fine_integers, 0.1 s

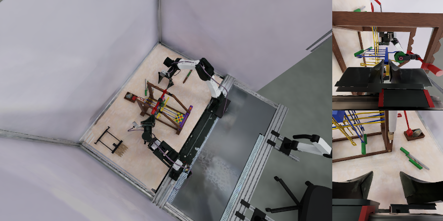R 458 -178 71, 12 93 -35, 99 -14 -2, 85. L 367 97 158, 55 -83 -1, 0 -1 100, 12. Camera 128 300 1298, 15 -24 -96, -84 -54 1
45791,-17831,7136,-15956,-13671,-10820,8488,36707,9731,15758,15307,4622,4597,1194

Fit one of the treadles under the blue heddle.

49241,-19311,6681,-17529,-12682,-11230,8634,36859,9713,15520,15320,4538,4683,0
